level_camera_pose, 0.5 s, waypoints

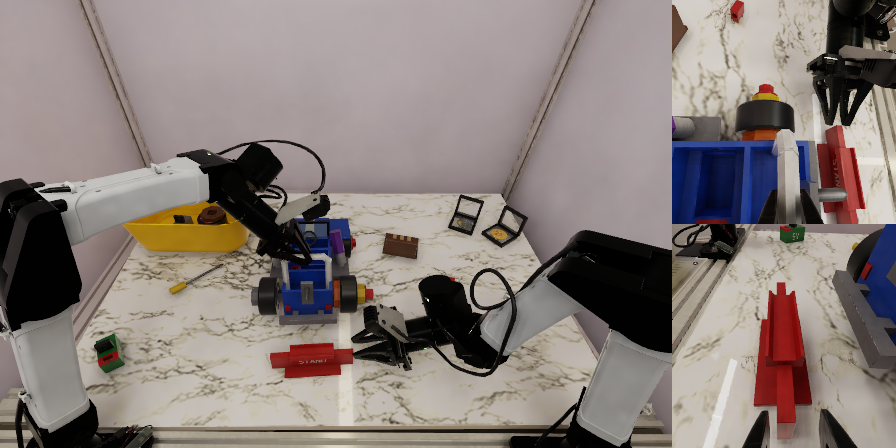R 49 595 333, -94 35 -3, -5 -5 100, 28. L -55 466 448, 69 71 -13, 4 -22 -97, 12. Camera 647, 1 65 76, 100 -1 0
R512649333406535497495495600028 L486616362569571487504478403012

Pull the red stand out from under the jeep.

R519652332409540494494500600028 L486618360569573495505489401000
